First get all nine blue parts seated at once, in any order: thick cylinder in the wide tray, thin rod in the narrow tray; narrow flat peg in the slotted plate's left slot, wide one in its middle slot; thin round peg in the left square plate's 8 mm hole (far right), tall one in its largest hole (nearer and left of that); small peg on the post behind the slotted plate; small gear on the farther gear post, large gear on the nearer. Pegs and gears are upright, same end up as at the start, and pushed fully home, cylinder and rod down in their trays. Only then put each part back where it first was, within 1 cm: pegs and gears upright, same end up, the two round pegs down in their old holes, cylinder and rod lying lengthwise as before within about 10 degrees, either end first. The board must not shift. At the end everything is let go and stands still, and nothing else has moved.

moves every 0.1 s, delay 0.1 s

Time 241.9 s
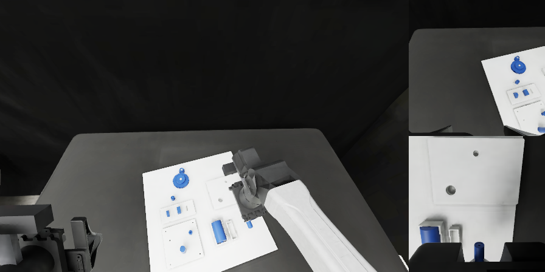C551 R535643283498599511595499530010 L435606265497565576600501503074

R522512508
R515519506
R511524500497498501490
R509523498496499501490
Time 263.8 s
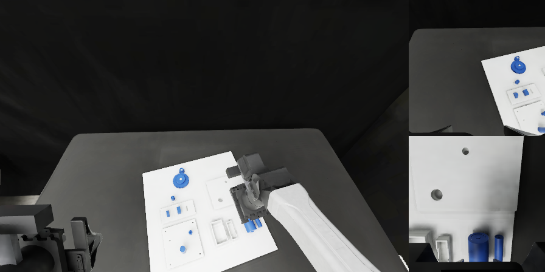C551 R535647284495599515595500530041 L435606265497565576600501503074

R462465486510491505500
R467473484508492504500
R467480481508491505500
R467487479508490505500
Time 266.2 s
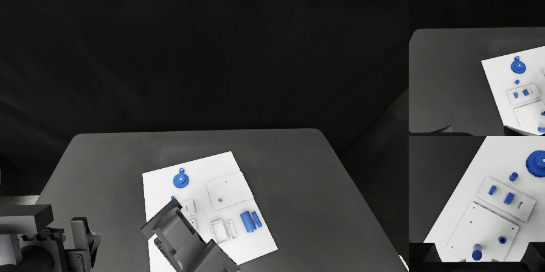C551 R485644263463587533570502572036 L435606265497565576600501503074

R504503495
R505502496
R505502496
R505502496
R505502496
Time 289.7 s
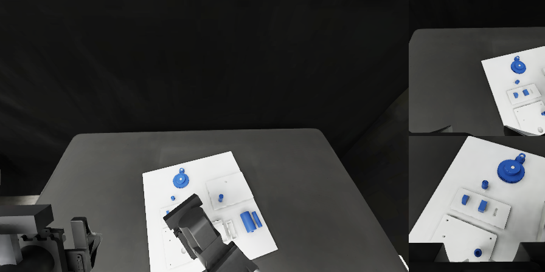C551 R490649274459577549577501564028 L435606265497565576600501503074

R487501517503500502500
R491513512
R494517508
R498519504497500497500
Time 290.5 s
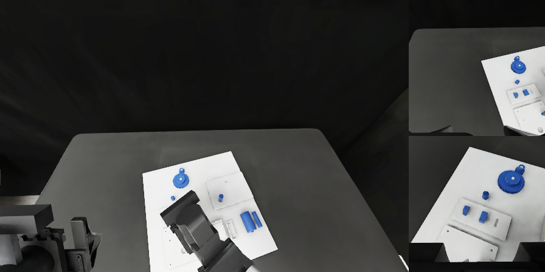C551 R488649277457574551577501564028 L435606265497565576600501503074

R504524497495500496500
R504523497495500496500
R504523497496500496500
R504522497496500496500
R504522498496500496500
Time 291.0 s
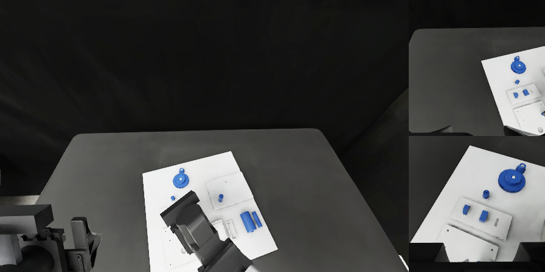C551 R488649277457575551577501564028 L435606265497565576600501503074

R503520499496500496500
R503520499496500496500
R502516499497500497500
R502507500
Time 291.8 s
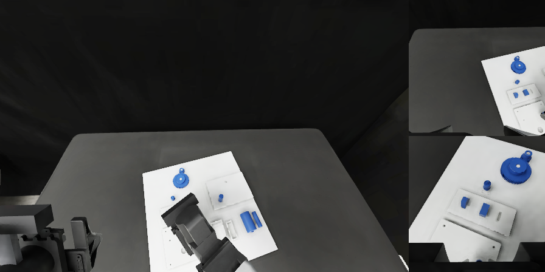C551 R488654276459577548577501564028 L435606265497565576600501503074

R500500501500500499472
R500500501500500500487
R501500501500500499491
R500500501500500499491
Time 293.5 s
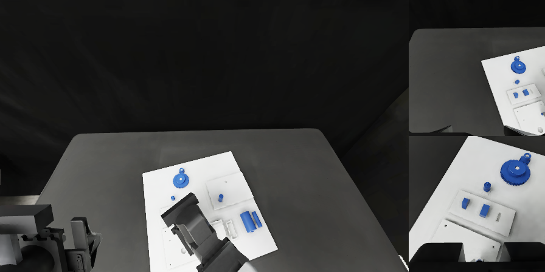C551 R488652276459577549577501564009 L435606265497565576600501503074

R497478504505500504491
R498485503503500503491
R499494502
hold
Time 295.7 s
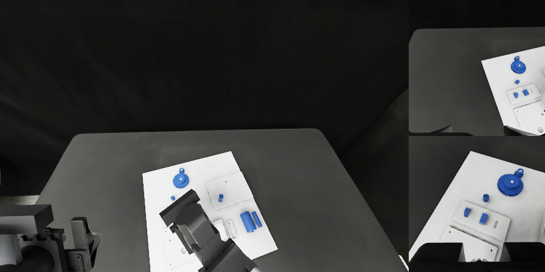C551 R487644277456574552577500564009 L435606265497565576600501503074

R514466517498505499491
R520471524498507499491
R523477528497509499491
R527493531495510497491
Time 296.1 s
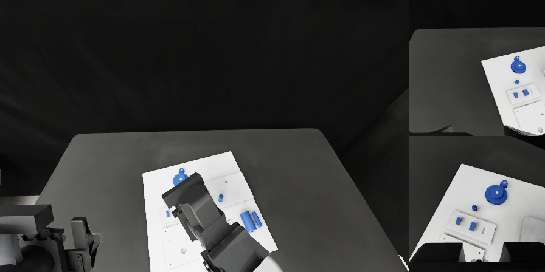C551 R492631285460574554581500559009 L435606265497565576600501503074

R529506532492511496491
R525513525492510496491
R525512525492510497491
R525509527492511497491
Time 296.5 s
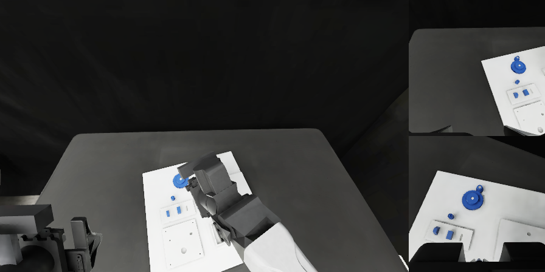C551 R500631295468578553586501551009 L435606265497565576600501503074

R526507530493512497491
R529510532493513497491
R530513532493513497491
R524514524494510497491
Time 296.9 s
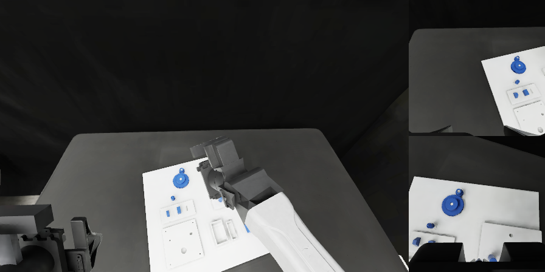C551 R507630306476582552591501541009 L435606265497565576600501503074

R523522522495509497491
R522527521494508497491
R519527516494507497491
R520531513495505498491
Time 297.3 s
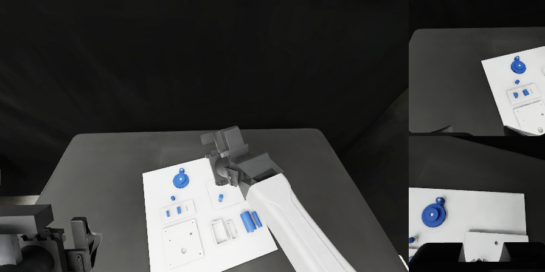C551 R513634314480583552594501534009 L435606265497565576600501503074

R517531510496504498491
R514529510497502499491
R513531506496502498491
R511530503495501498491
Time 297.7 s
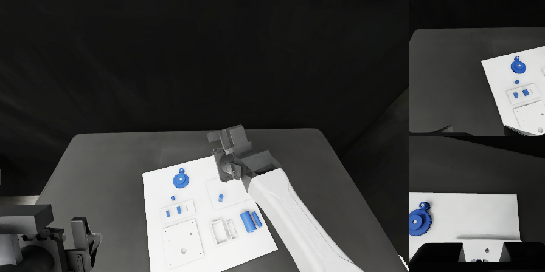C551 R516639319482583553595501531009 L435606265497565576600501503074

R510529500495500498491
R508528499495500498491
R509527498495500498491
R509530497494500498491
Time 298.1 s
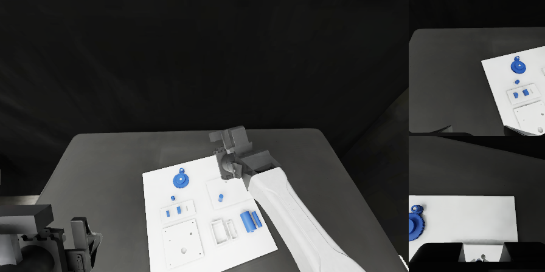C551 R517640321482582554595500531009 L435606265497565576600501503074

R509532496493500498491
R510534495493500498491
R508531495493500498491
R507528493493500498491
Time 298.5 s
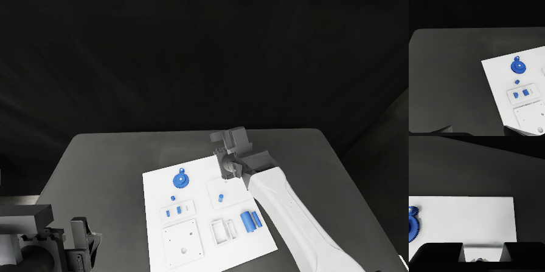C551 R518643322483582554595500531009 L435606265497565576600501503074

R506526492493500498491
R506524492494500499491
R506522492494500499491
R506523491494500499491
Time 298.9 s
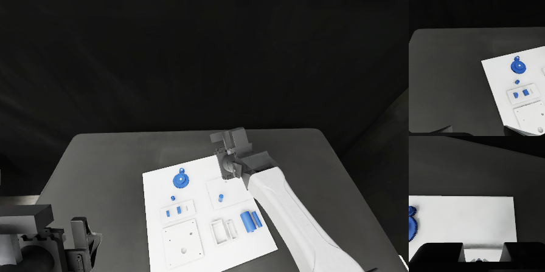C551 R519644322483583554595500530009 L435606265497565576600501503074

R505519492494500499491
R503514494496500499491
R501508496
R500503497
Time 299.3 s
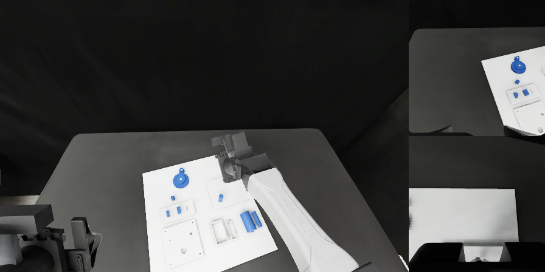C551 R520649320484585550595500530009 L435606265497565576600501503074

hold
R499498500
R499498500
R499498501
R499498500
R500498501
R499498500
R499498500
R500498501
hold
R500498501
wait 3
R500498501
R499498501
R499501500
R500503500499500500491
R500505500
R500507500
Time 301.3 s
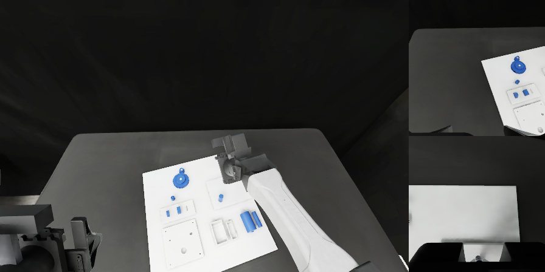C551 R520650320484586549595500530009 L435606265497565576600501503074

R499507500
R499507500
R500507500
R500507500
R500507500
R500507500
R500507500
R500507499
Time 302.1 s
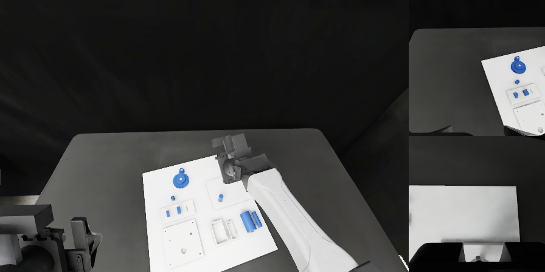C551 R520650320484585550595500530009 L435606265497565576600501503074

R500506498
R500504498
R500502499
R500502499
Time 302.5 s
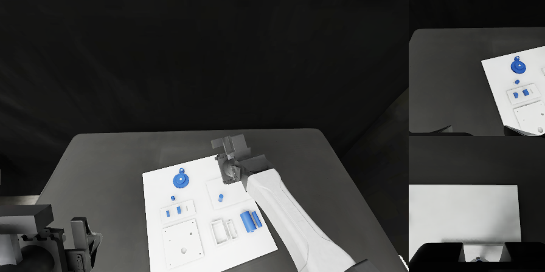C551 R520651320484586549595500531009 L435606265497565576600501503074

R500502499
R500502499
R500502499
R500502499
R500502499
R500502499
R500502499
R500502499
R501502499
hold
R500502499
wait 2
R500501500
R499501500499500499491
R498501502
R498501504
R498501505
R498501507
R498501504
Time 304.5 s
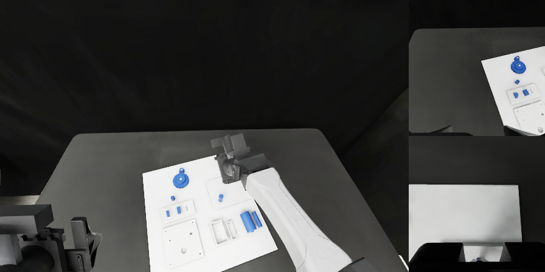C551 R520651321484586548595500530009 L435606265497565576600501503074

R499501501502500500491
R500495500506500502491
R501496498508500503491
R501496496509500503508
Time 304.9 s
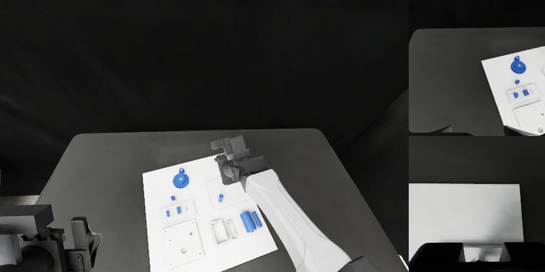C551 R520653320483584551595500530009 L435606265497565576600501503074

R500495495510500503500
R500495495507500502500
R501495495505500501500
R501497495503500501500
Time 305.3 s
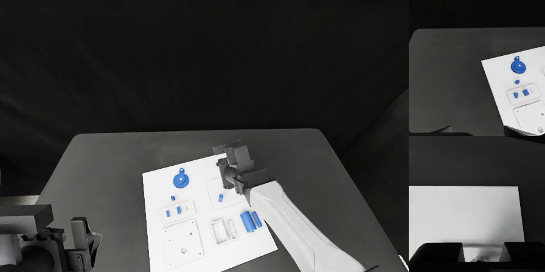C551 R520654320481579559595500530010 L435606265497565576600501503074

R501499495503500501500
R501499496
R500499496
R500499496
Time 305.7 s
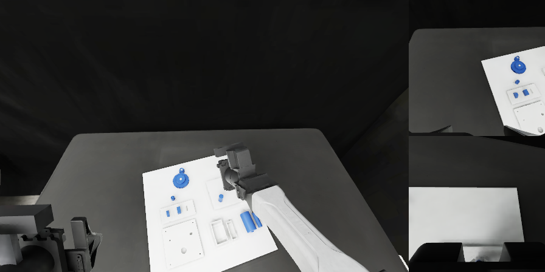C551 R520654320480577561595500530010 L435606265497565576600501503074

R500498496
R500498496
R500498496
R500498496
R500498496
R499487499502500500500
R498475503505500502500
R498475503505500501517
R498475503505500501517
R498475503505500502509
R498474504505500502500
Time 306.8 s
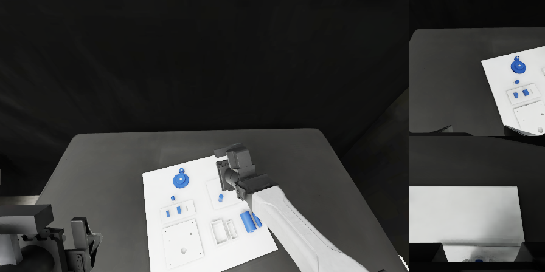C551 R520655319480577561595500530026 L435606265497565576600501503074

R498473504505500502500
R498473505506500502500
R498473505505500502500
R498477505505500501500
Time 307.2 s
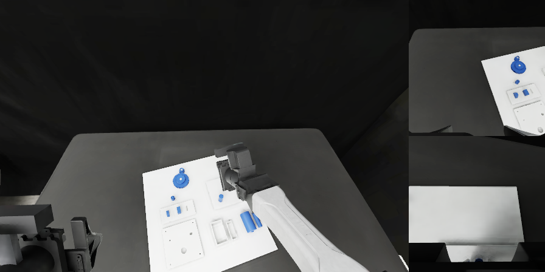C551 R520652320480576562595500530026 L435606265497565576600501503074

R498485504503500501500
R499494503
R500498503
R499498503
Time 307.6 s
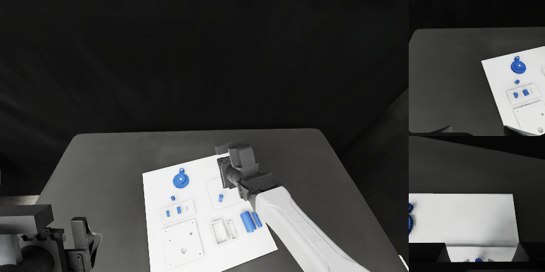C551 R520649320480575563595500530026 L435606265497565576600501503074

R499498503
R499499503
hold
R500503500
R500503500
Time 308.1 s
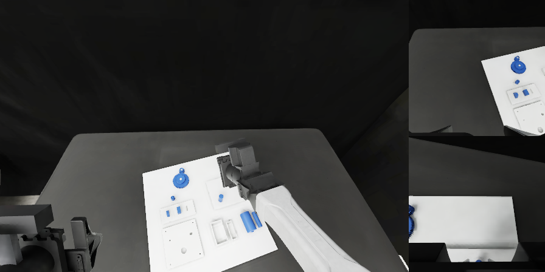C551 R520648321479574564595500530026 L435606265497565576600501503074

R500503500
R500503500
R500503500
R500503500
R500503500
R500503500
R500503500
R500503500
R500503500
R500503500
R500503500
R501503500
R501503500
R500503499
R500503499
R500497500501500500500
R500491500502500500500
R500483501504500501500
R500474502505500502500
R492470501505499502500
R483466501506499502500
R471467502507497502506
R458473499507494502506
R466481498505495501500
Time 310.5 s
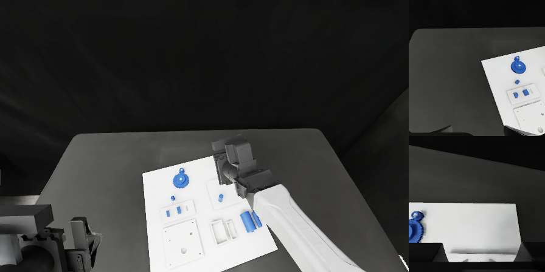C551 R512642322475570567594501534033 L435606265497565576600501503074

R467491497504494501505
R467499499503494501505
R465504500503493501500
R460508501504492501506
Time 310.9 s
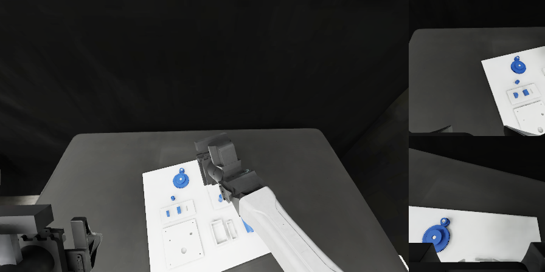C551 R501639321469567567592501540038 L435606265497565576600501503074

R455510498504490501506
R461508498503491501500
R468510499503492500500
R474510501503493501500
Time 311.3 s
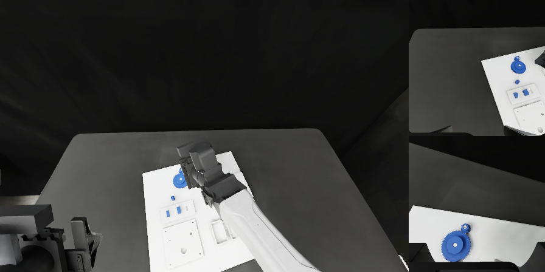C551 R488643320463565566588501548044 L435606265497565576600501503074

R477511501503494501500
R479511499502494500500
R484507499502495500500
R486505499502496500500
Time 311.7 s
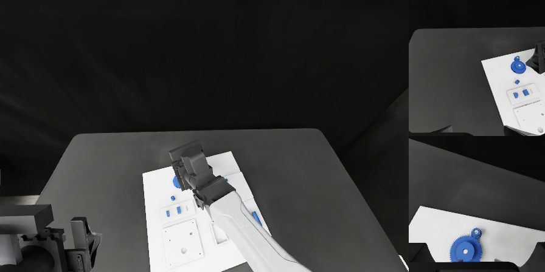C551 R483647320461564566586501551044 L435606265497565576600501503074

R488505500502497500500
R489506500501497500500
R489508500
R490508500
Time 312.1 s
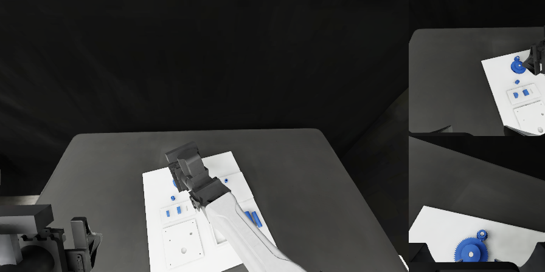C551 R481649320460564565585501552044 L435606265497565576600501503074

R490507500
R490505500
R492502500
R494501500
